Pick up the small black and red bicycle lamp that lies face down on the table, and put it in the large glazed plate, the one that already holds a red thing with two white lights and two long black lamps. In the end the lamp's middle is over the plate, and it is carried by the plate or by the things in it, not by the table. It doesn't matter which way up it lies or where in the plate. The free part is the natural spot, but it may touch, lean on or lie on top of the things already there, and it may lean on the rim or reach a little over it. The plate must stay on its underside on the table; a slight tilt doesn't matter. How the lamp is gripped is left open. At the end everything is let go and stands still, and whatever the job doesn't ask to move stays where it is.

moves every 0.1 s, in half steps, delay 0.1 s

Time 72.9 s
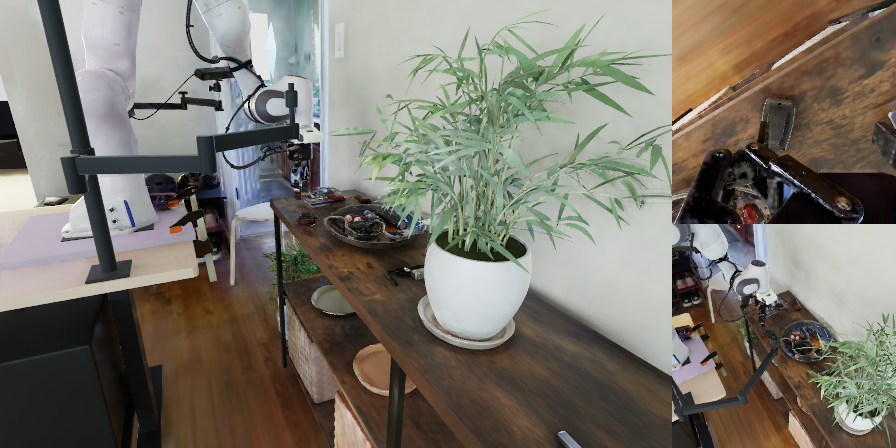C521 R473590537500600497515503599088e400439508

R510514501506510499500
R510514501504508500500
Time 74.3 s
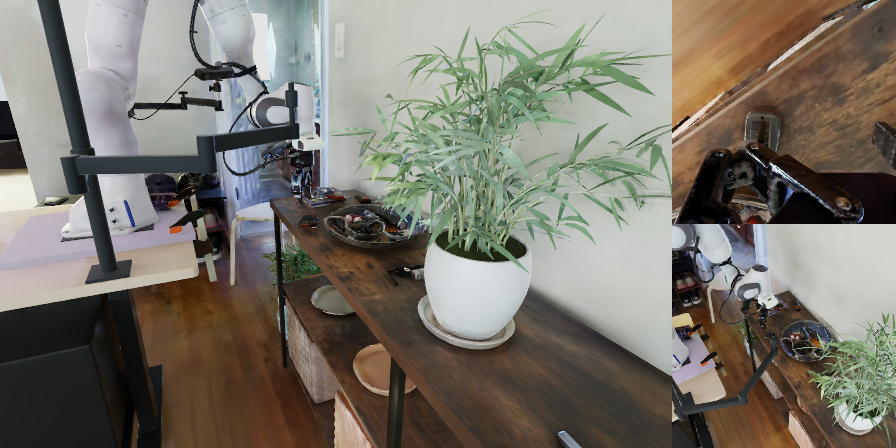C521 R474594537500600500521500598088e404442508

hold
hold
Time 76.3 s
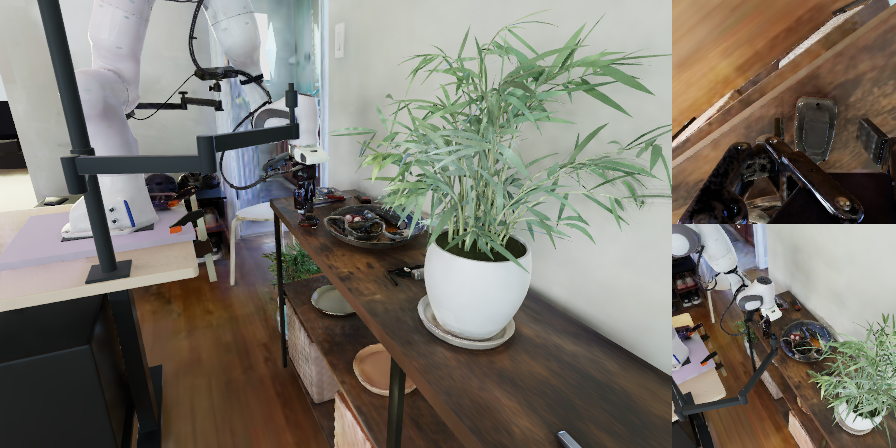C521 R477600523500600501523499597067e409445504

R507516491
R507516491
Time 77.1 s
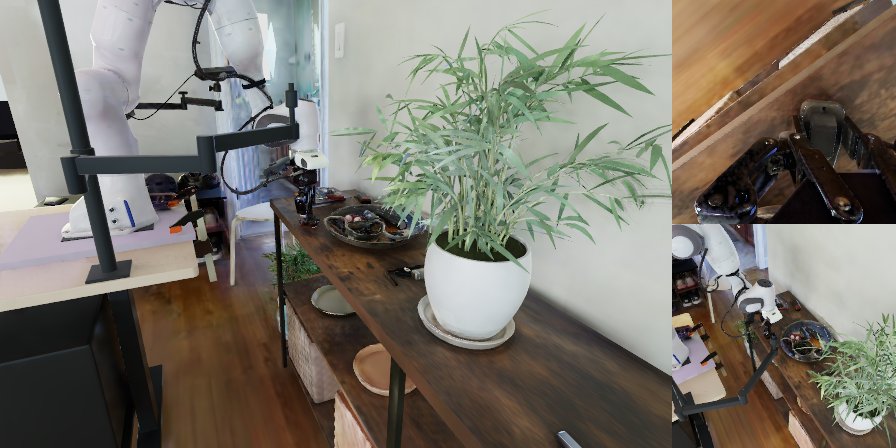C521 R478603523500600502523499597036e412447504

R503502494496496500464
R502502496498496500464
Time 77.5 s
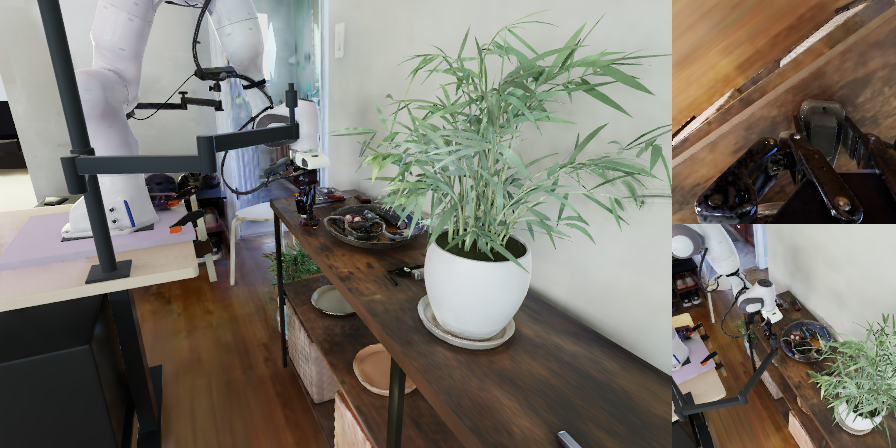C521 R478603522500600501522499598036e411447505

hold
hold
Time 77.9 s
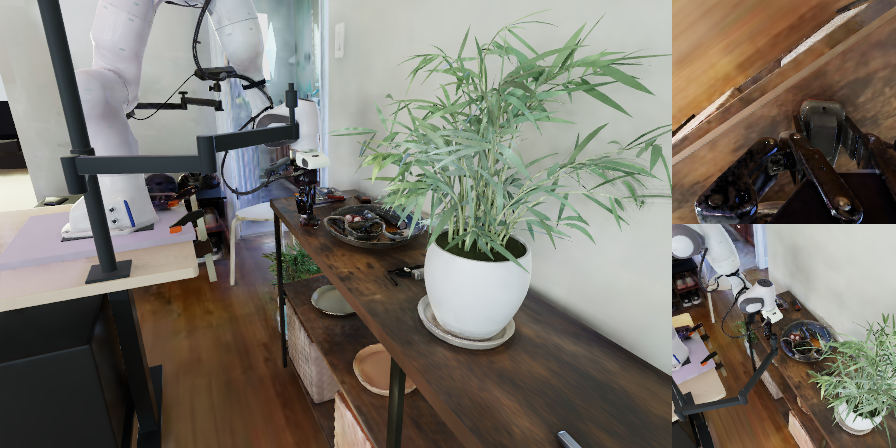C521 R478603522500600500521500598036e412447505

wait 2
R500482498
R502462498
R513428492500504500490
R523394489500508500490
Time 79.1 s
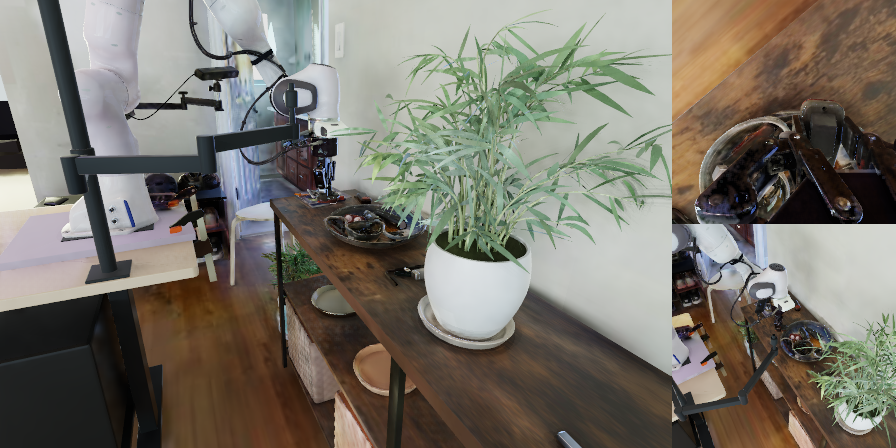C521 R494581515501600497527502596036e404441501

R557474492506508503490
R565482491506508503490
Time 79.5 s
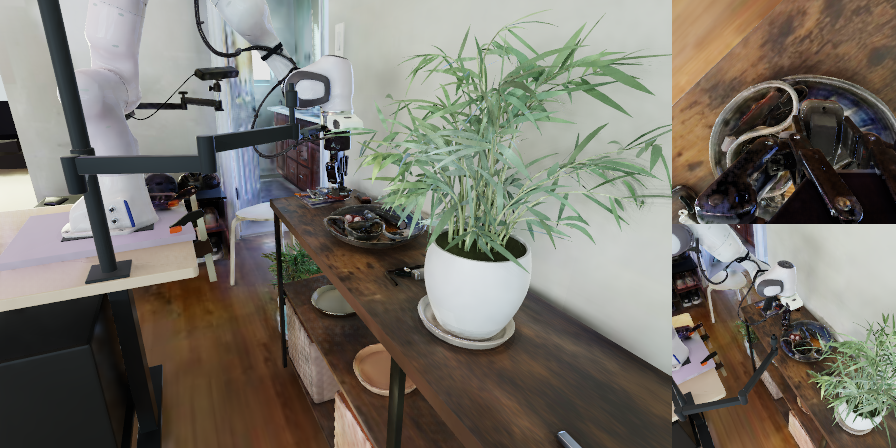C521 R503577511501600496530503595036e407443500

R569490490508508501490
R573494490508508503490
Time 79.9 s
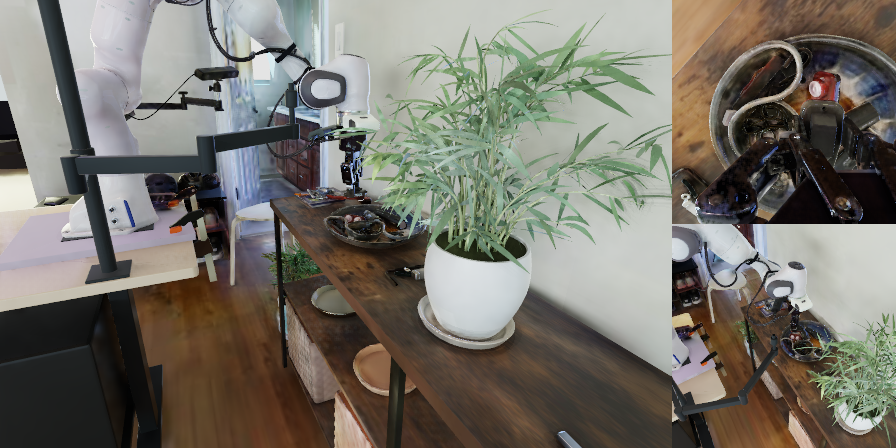C521 R513577507501600496534503594036e413447500

R574498492510506501490
R576502492510508501490
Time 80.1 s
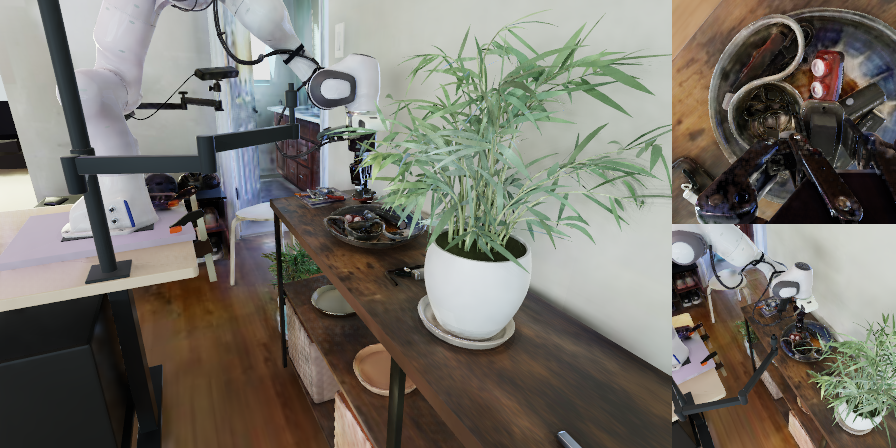C521 R518577505501600496535504594036e416450499

R587504488510508501490
R568500496510506501490
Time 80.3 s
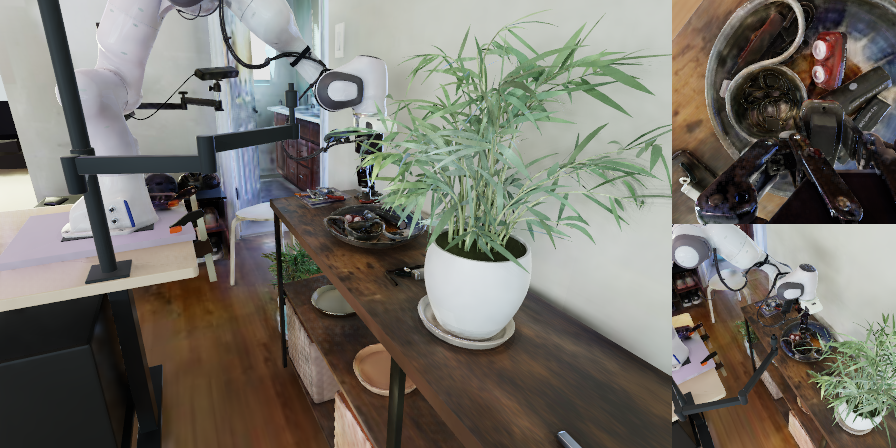C521 R523578503501600496536504593036e419453499

R572506496510506501490
R574512496510508501490
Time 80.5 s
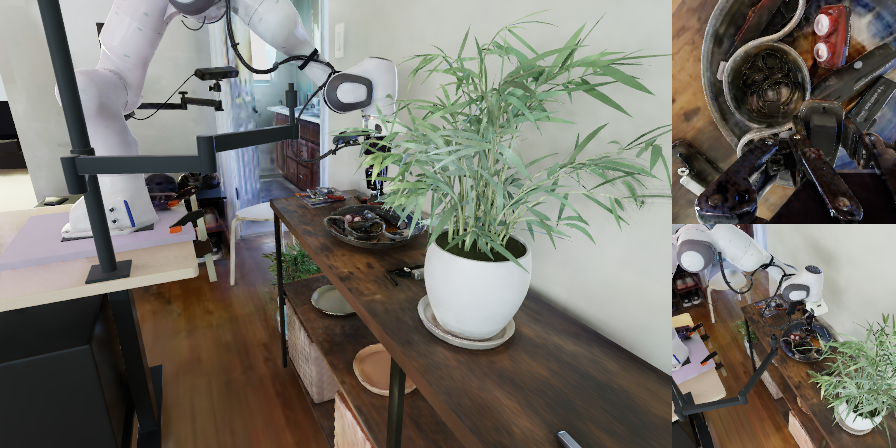C521 R529579500501600496538504592036e423457498

R578514493510508501490
R568510498510508501490
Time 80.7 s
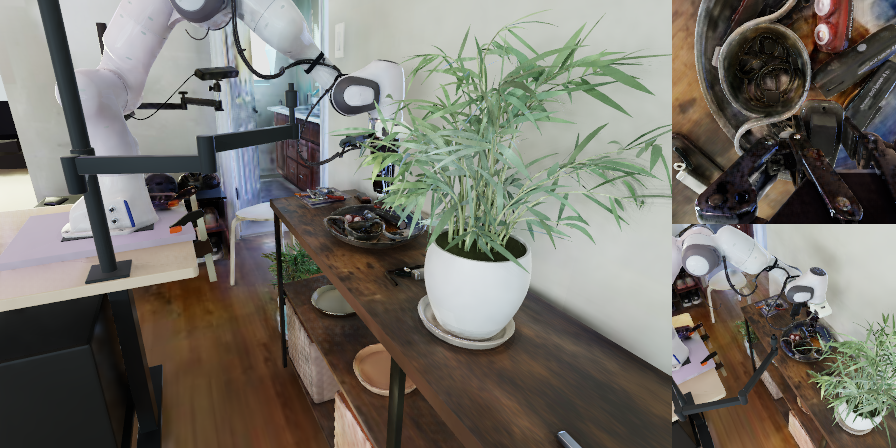C521 R533581499501600495539504592036e426461498

R561512501510508501490
R551512504510506501490
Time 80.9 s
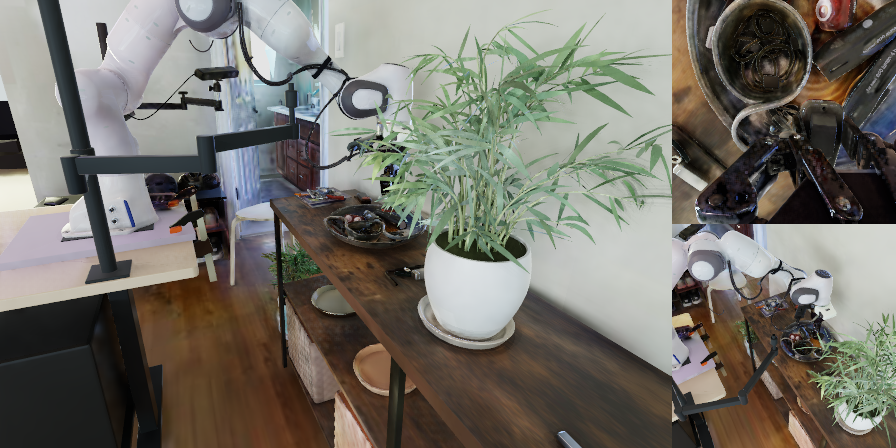C521 R538583497501600495540504591036e429466498

R543508507512506501490
R537504510512508501490
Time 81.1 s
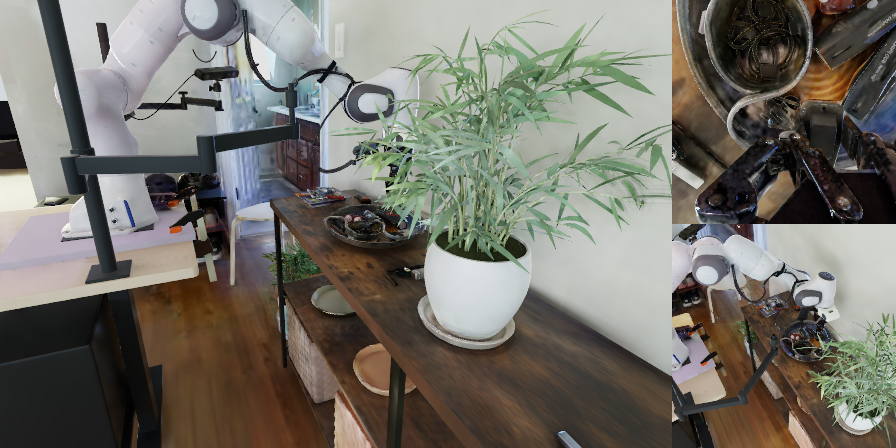C521 R541585496500600495541504591036e431470497

R531500511512508501490
R527496511510506501490
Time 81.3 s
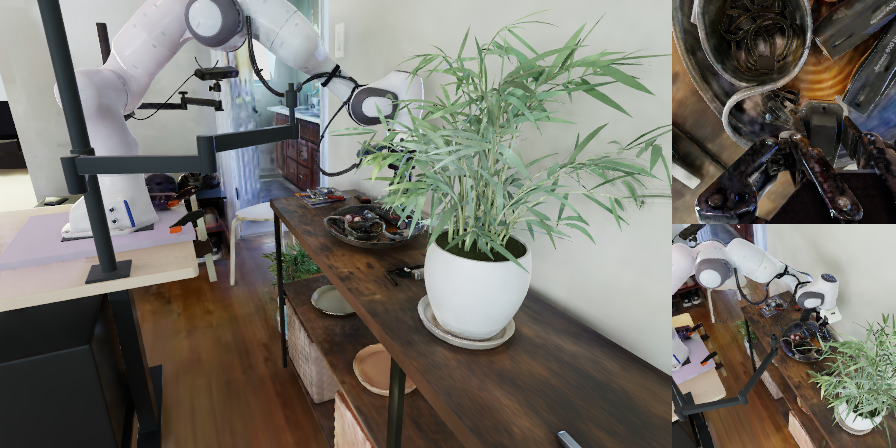C521 R543587495500600495542504591036e433473497

R522496514510506501490
R520496514510506501490
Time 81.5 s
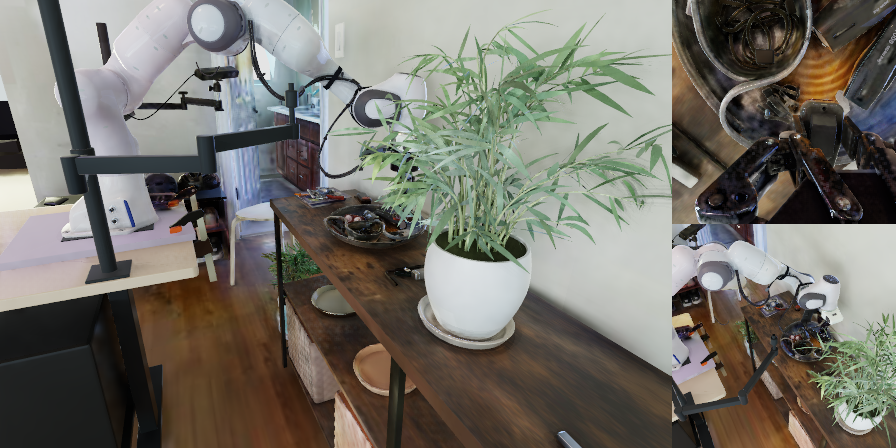C521 R545588495500600495542504591036e434475497

R518498514510508501490
R517498512510508501490
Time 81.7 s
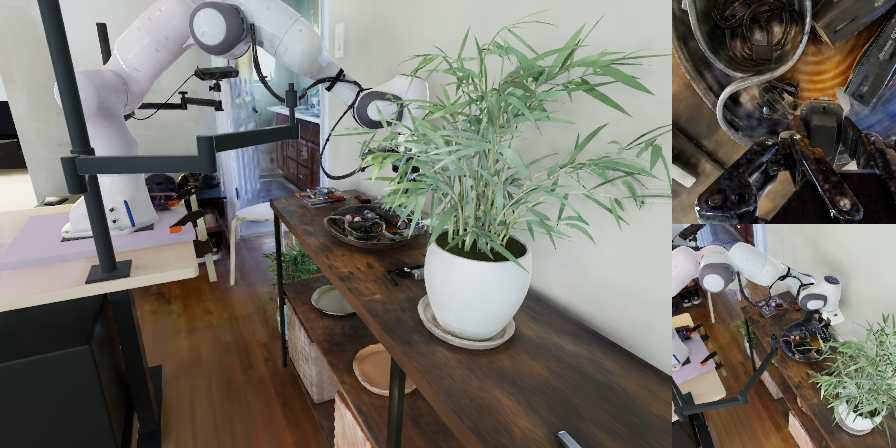C521 R546589495500600495542504591036e435477497

R514492515512508499490
R510488515512508499490
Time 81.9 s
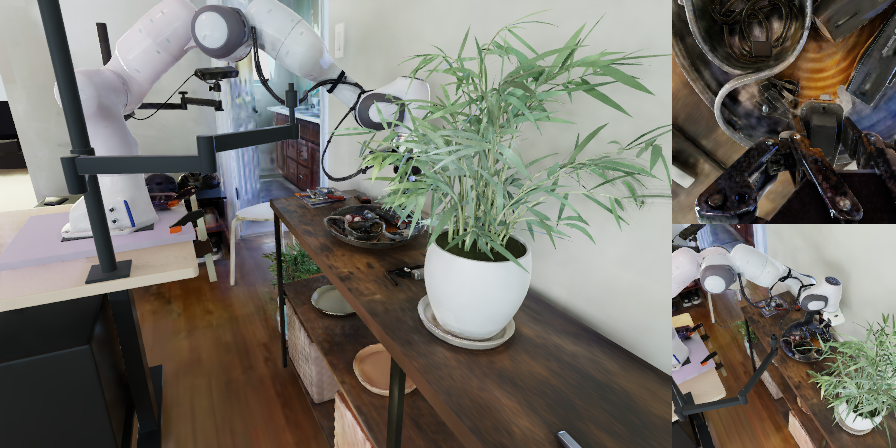C521 R546590494500600495542505590036e435478497

R506484517512506499490
R506482517510506499490
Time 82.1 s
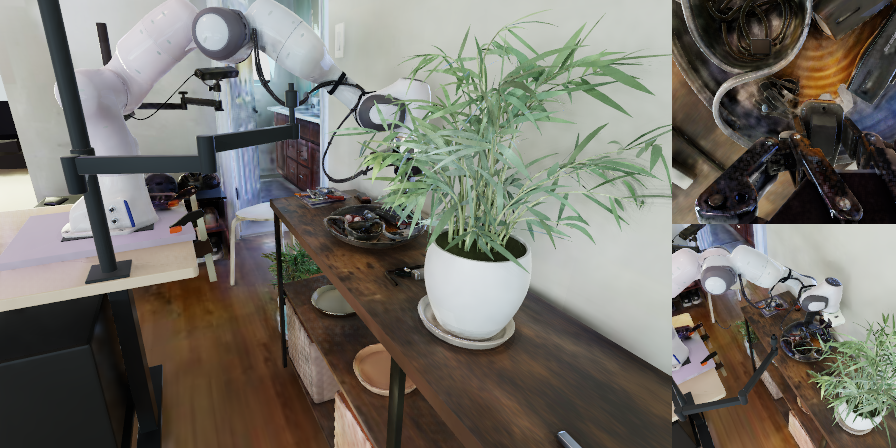C521 R547591494500600495543504590036e436479497

R506482517510506499490
R504484516510504501490
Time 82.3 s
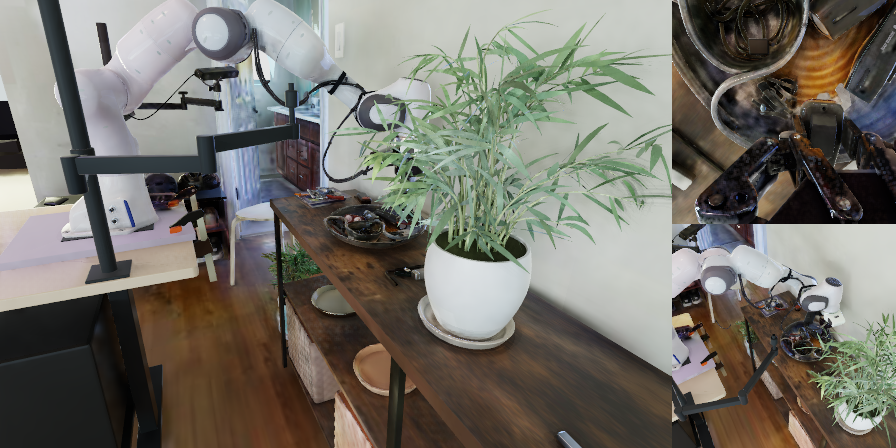C521 R547590495500600497544503590036e436479497

R499488510506504501490
R497492506
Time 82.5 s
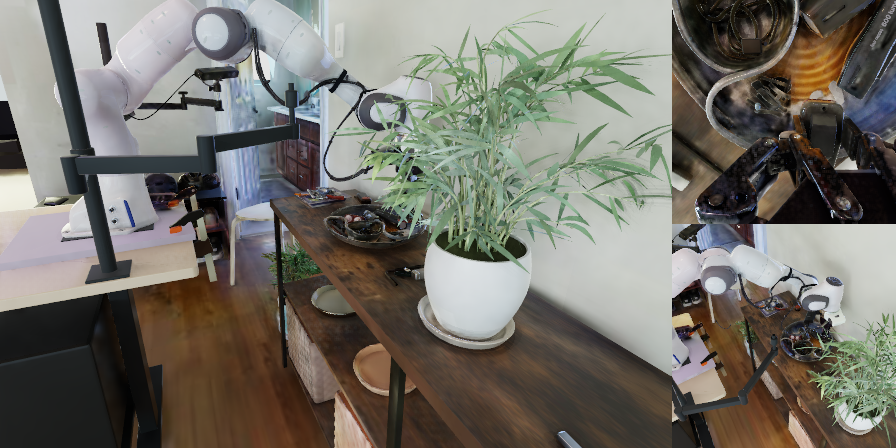C521 R548589496500600499545501589036e436479496

R496496504
R496498504
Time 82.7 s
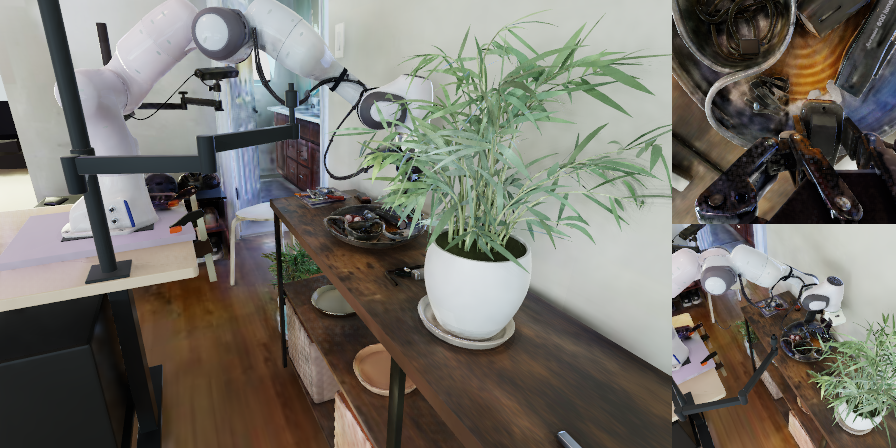C521 R548589496500600499546500589036e436479496

R496498502
hold
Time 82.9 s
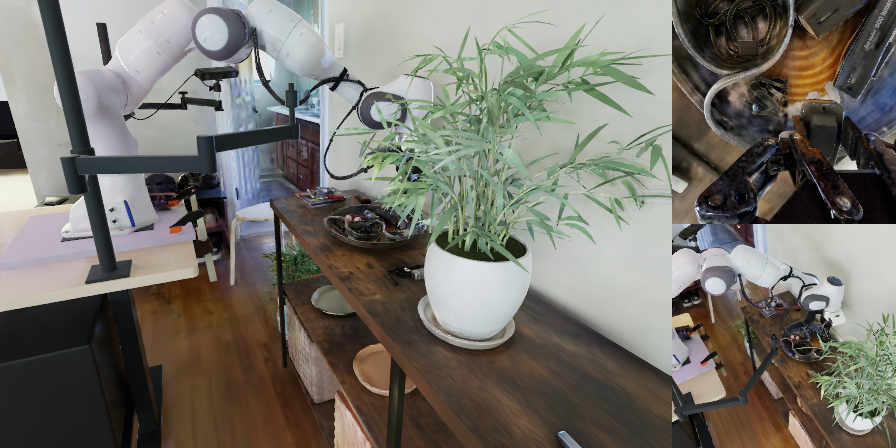C521 R548589496500600500546500589036e436479496

hold
hold
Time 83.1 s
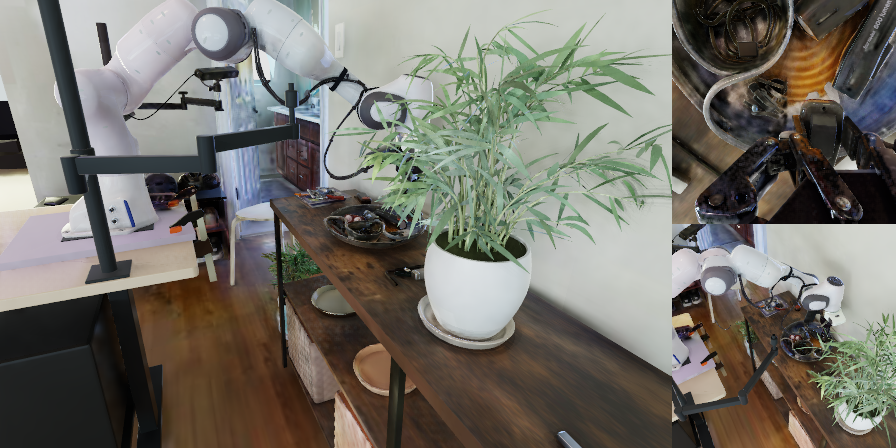C521 R548589496500600500546500589036e436479496

R498504498
R496510496
R496512496
R496518496
R496524496
R496524496
R498528496
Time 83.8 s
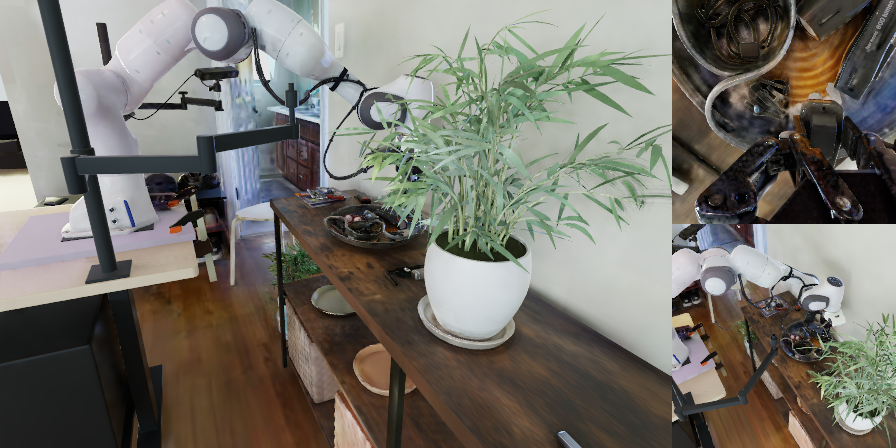C521 R547589496500600500546500589036e436479496

R500532498
R500530498
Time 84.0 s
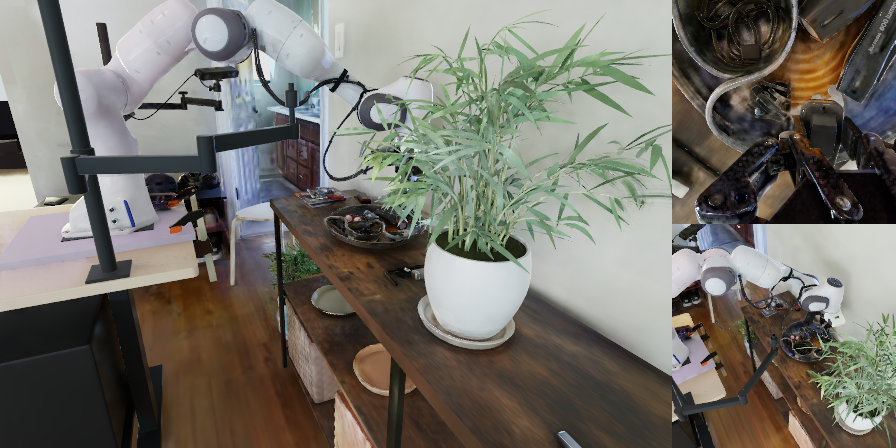C521 R547590496499600500546500589036e436479496

R502530498
R504532500
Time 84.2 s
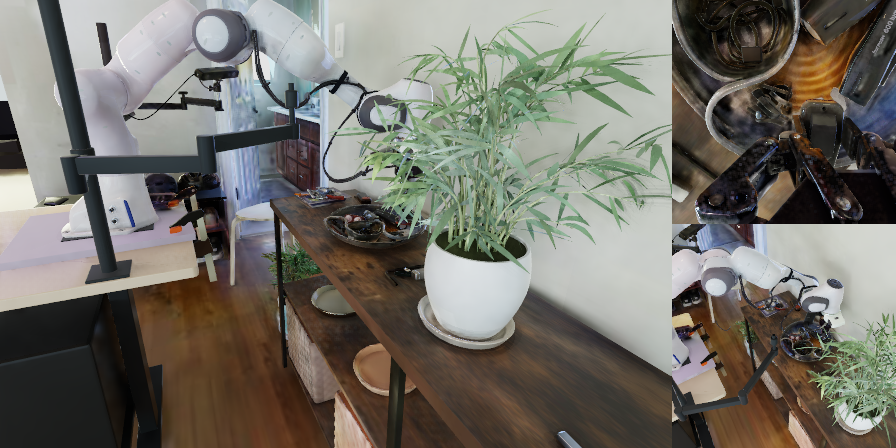C521 R546591496498600500546501589036e436480496

R506528499
R508530499
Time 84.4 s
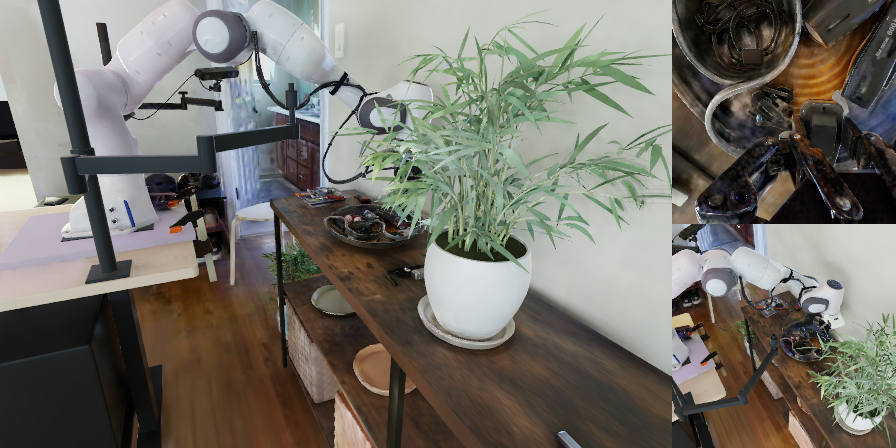C521 R546592496498600500546501589036e436480496

R510532499
R512530499
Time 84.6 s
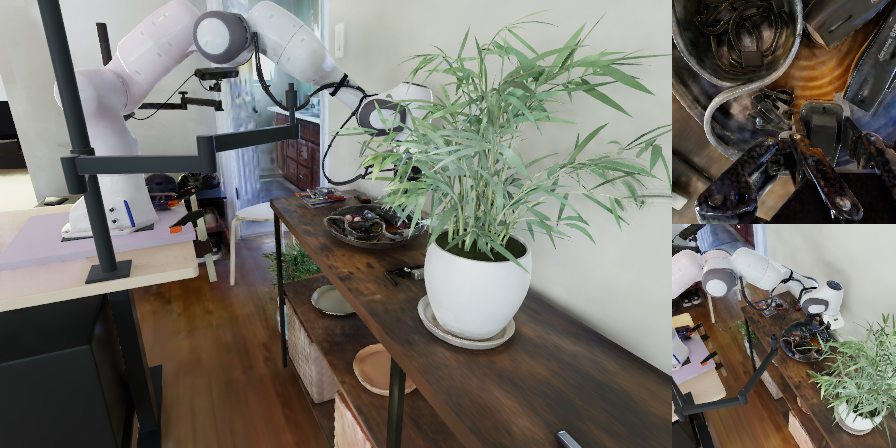C521 R546593496498600500546501589036e436481496

R512532499
R512532499
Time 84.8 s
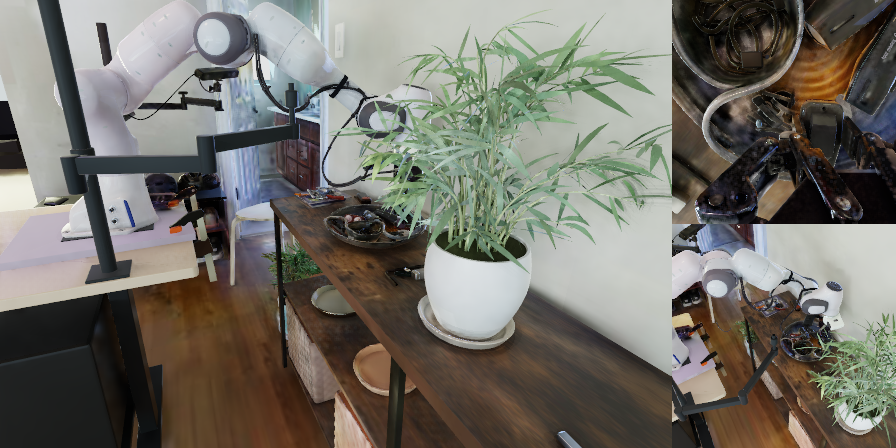C521 R545595496497600500546501589036e437481496

R512534499
R514534498
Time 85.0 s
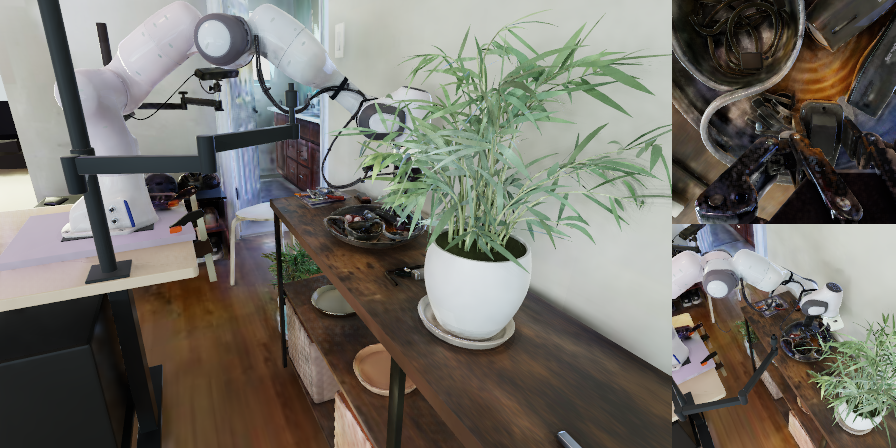C521 R545596496497600500546501589036e437482496

R514536498
R514536498
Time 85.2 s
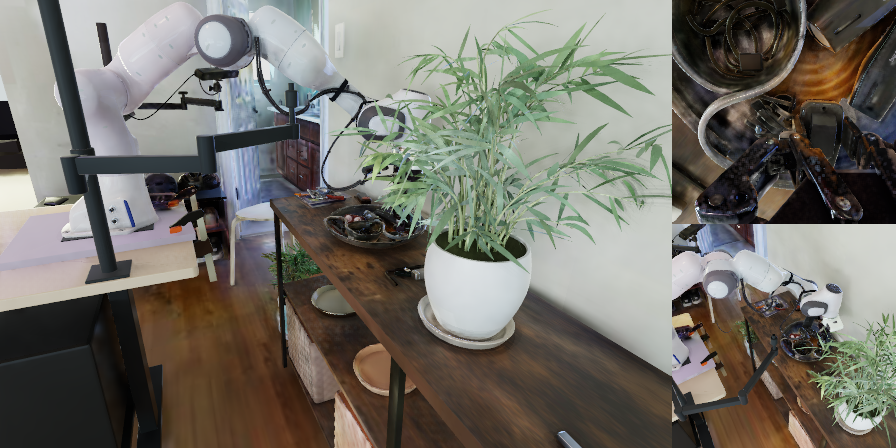C521 R545597496497600500546501589036e437482496

R516530498
R500500500500500500490
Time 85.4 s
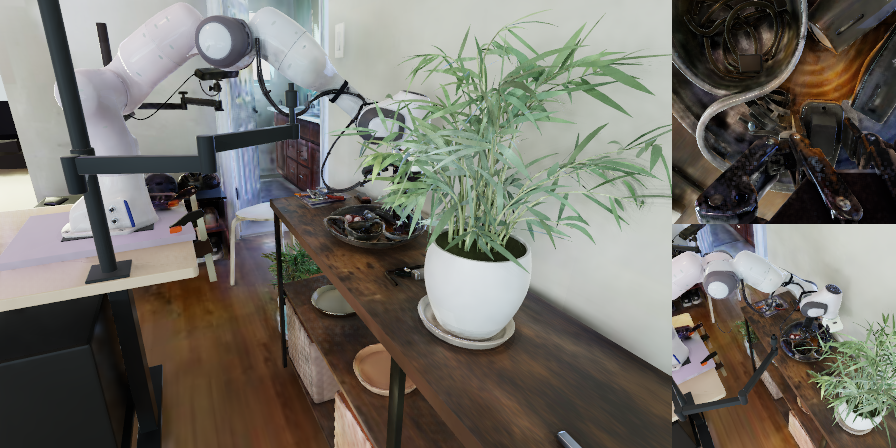C521 R545598496497600500546501589036e437483496

hold
hold
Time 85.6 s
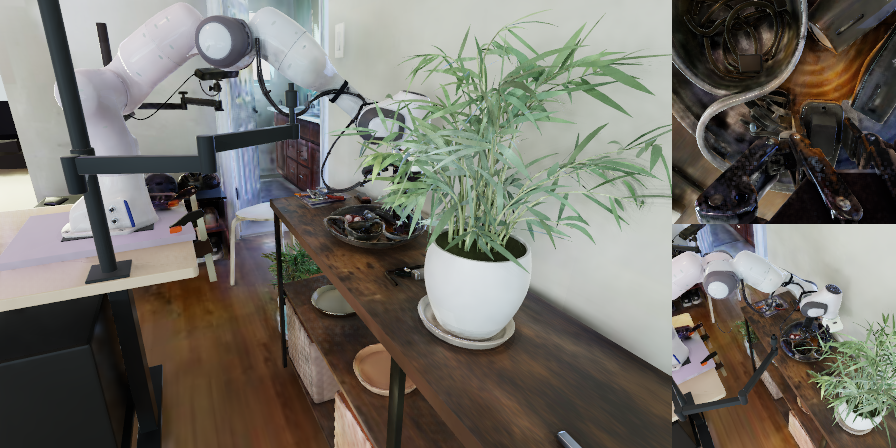C521 R545598496497600500546501589036e437483496

hold
R500500500500500500514
R500500500500500500508
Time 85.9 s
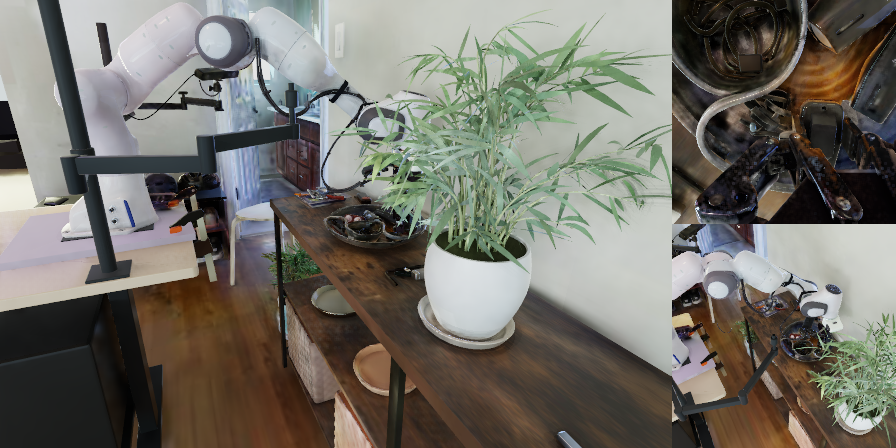C521 R545598496497600500546501589036e437483496

R500500500500500500508
hold
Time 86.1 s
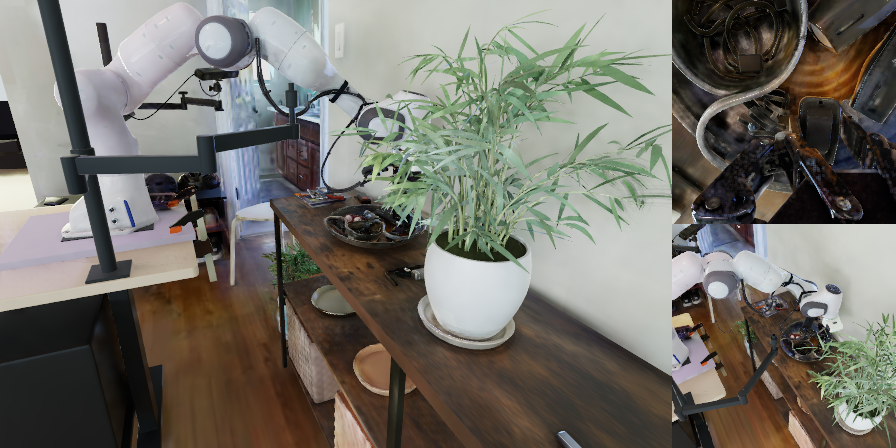C521 R545598496497600500546501589043e437483496

hold
hold
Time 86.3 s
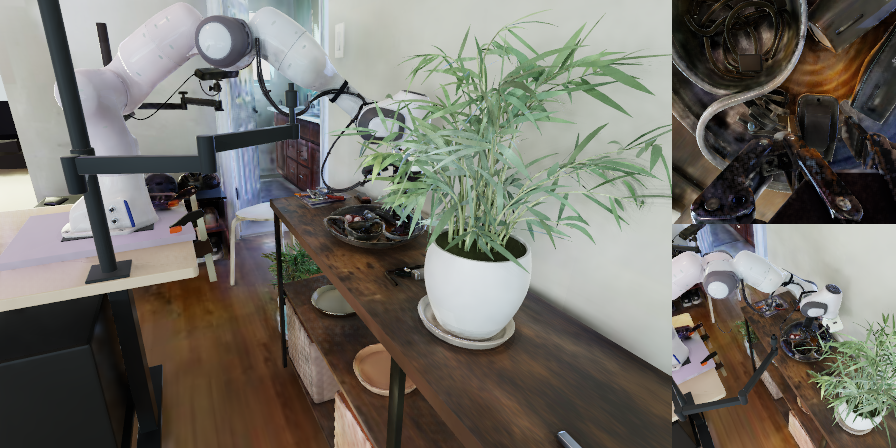C521 R545598496497600500546501589043e437483496

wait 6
R500486500
R500470500
R500436500
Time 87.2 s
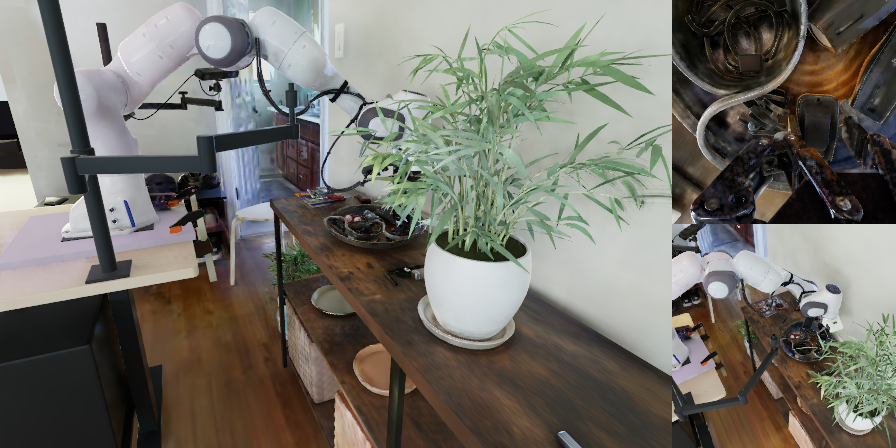C521 R545597496497600500546501589043e437482496

R500408500
R490386503500500500526
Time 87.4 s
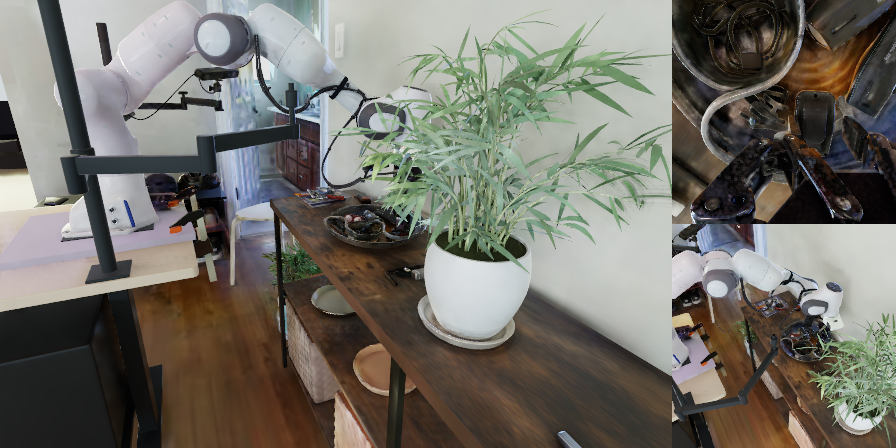C521 R545594496497600500546501589043e436481496

R482376504500500500526
R471390507500500500540
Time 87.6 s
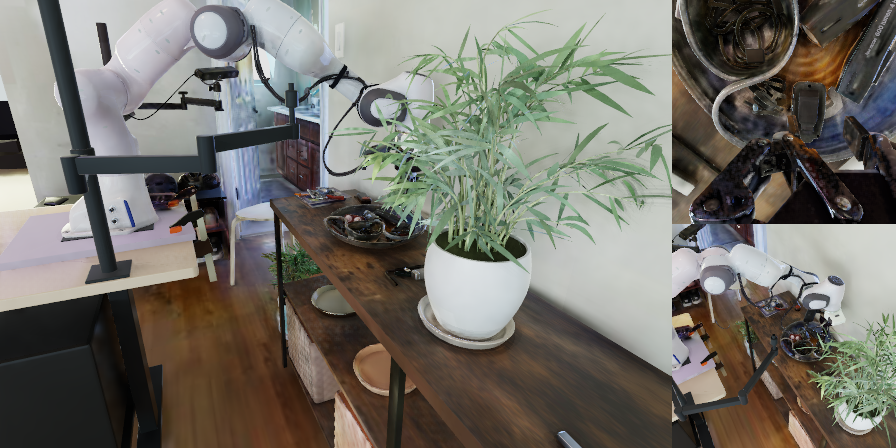C521 R546585496498600500546501589052e435477496

R459410509500500500528
R457442509500500502516
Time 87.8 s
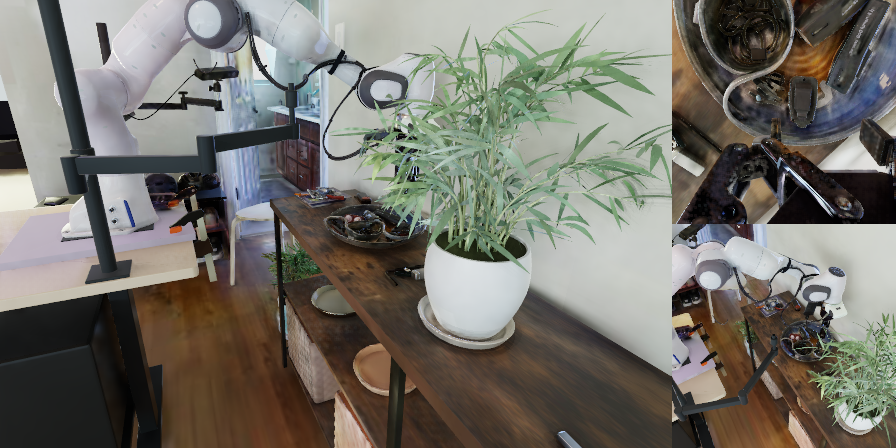C521 R545576496498600500546501589078e432472496

R459466509
R468486506
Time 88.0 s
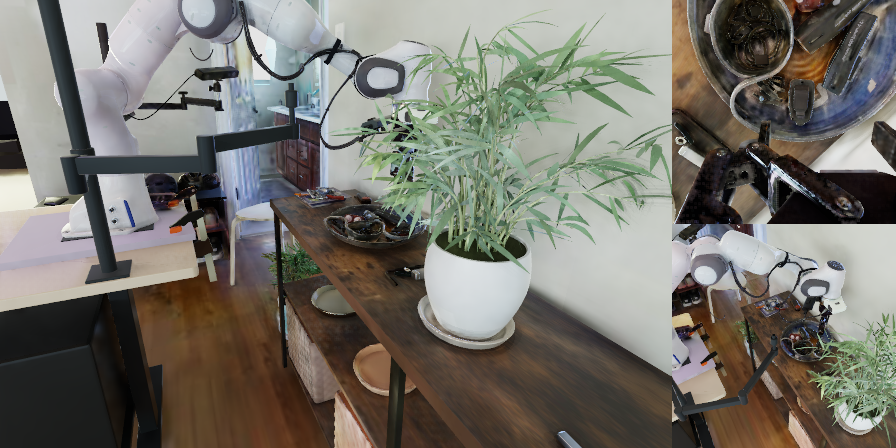C521 R543570497498600501545500589087e430467496

R478500502
R486504502
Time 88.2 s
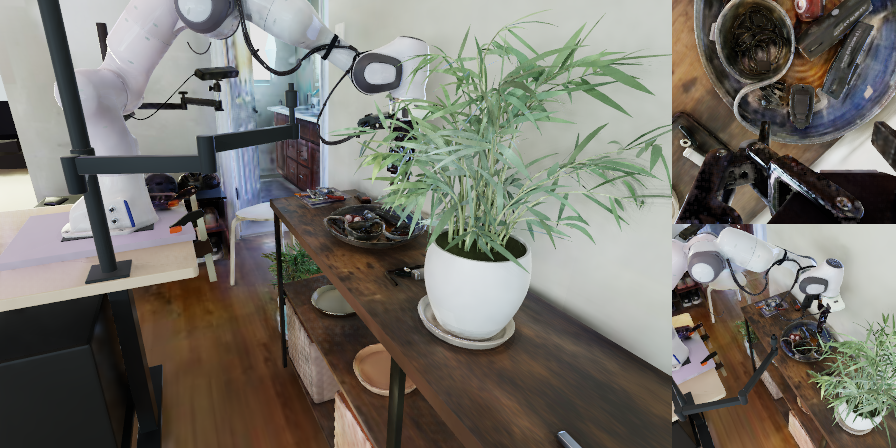C521 R541569497497600501545501589087e429465496

R490506501
R492504501
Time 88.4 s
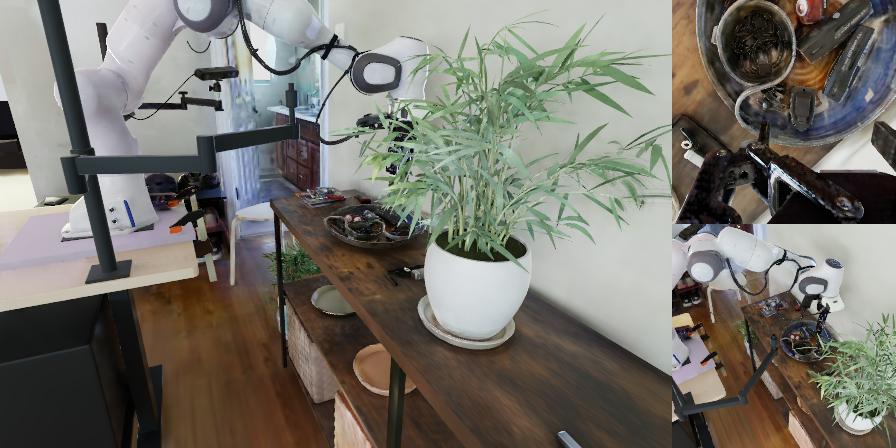C521 R541569497497600501545501589087e428465496

R494502501
R494500501
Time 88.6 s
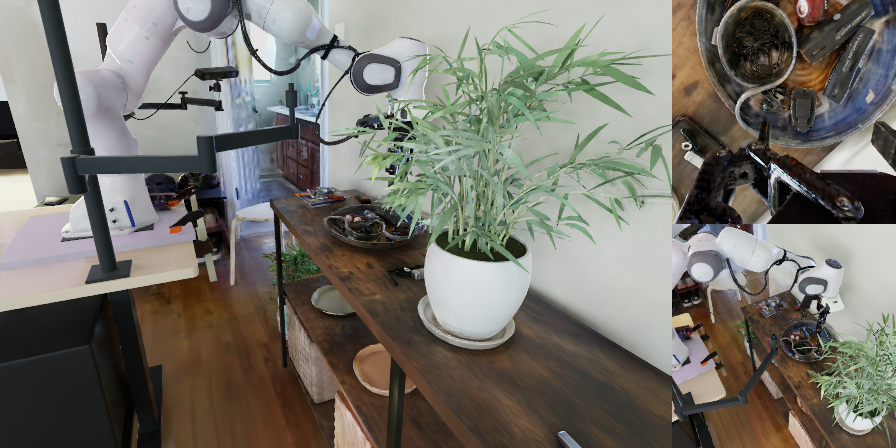C521 R540569497496600501545501589087e428465496

hold
hold
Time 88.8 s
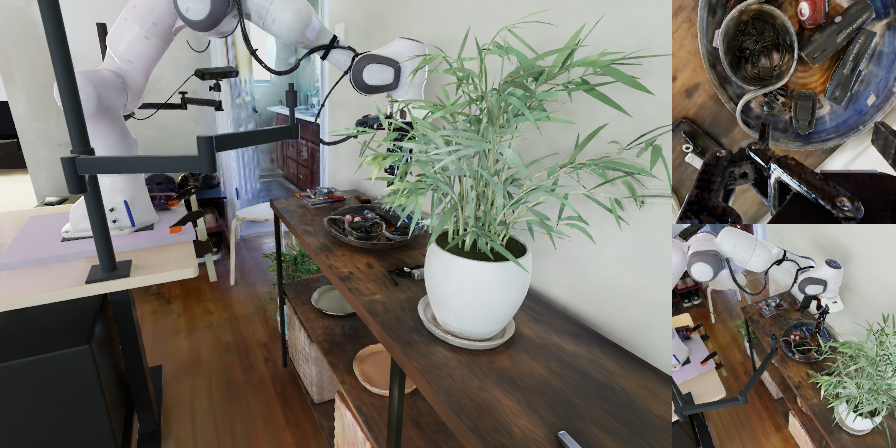C521 R540569497496600501545501589087e428464496

hold
R504502502
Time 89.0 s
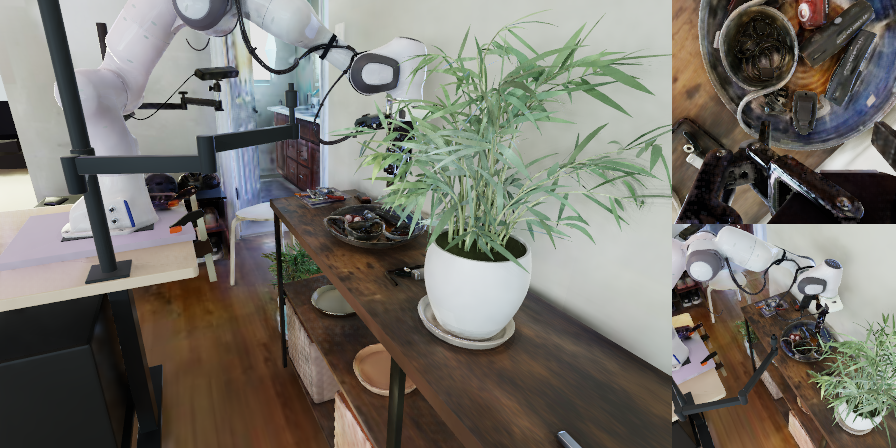C521 R539569497496600501546501589087e428464496

R504502502
R504504500
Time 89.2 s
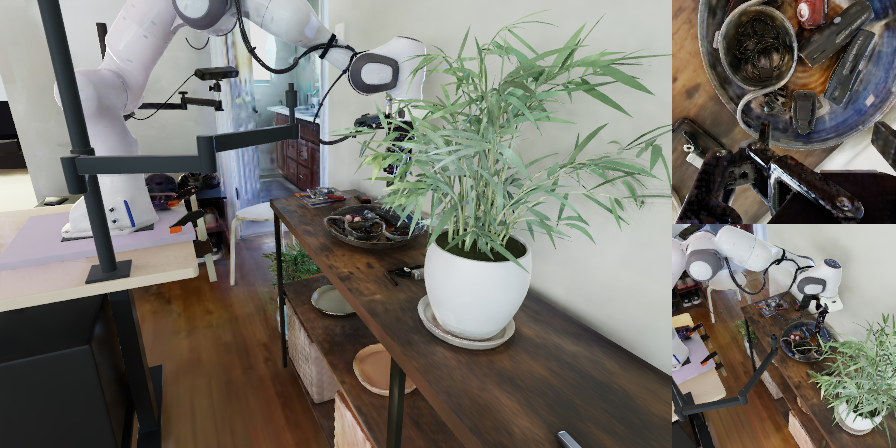C521 R540569498497600501546501589087e428463496

R504502498
R504502498
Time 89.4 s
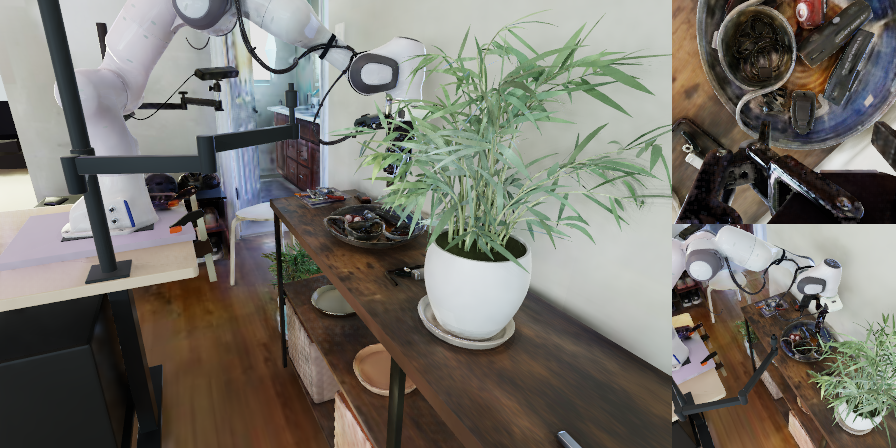C521 R540569498497600501546501589087e428463496

R504502498
R504502498
R504502498
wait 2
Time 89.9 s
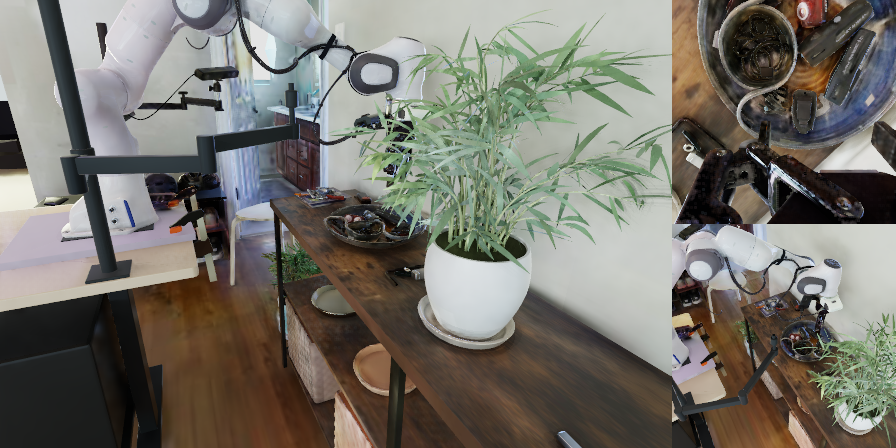C521 R540569497497600500546501589087e428464496

hold
hold
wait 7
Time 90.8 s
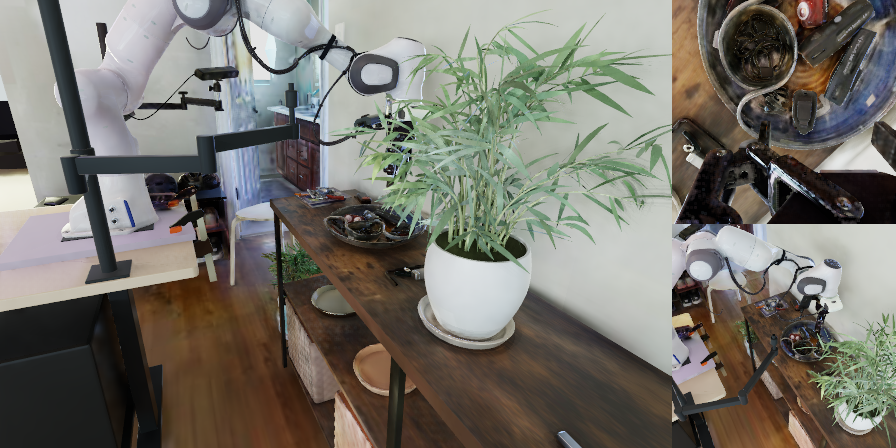C521 R540569497497600500546501589087e428464496

hold
hold
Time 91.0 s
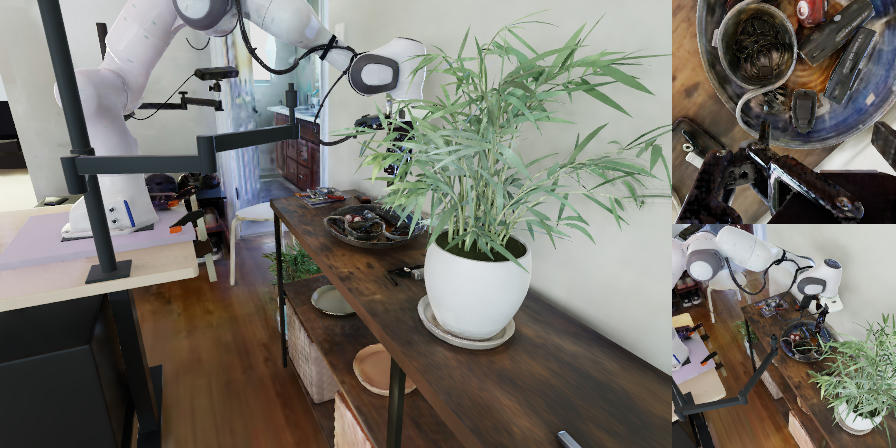C521 R540569497497600500546501589087e428464496

hold
hold
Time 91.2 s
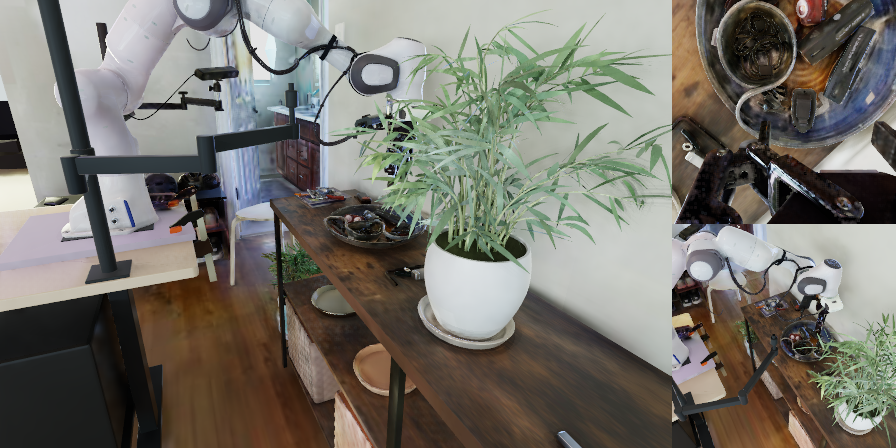C521 R540569497497600500546501589087e428464496

hold
hold
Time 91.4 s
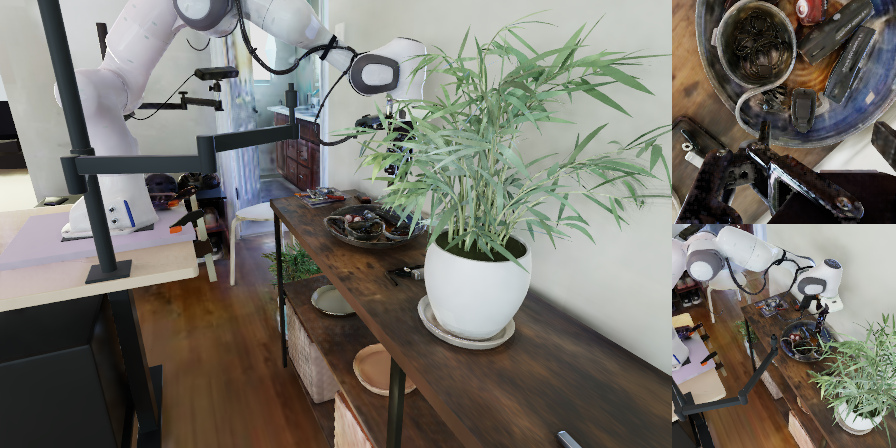C521 R540569497497600500546501589087e428464496

done
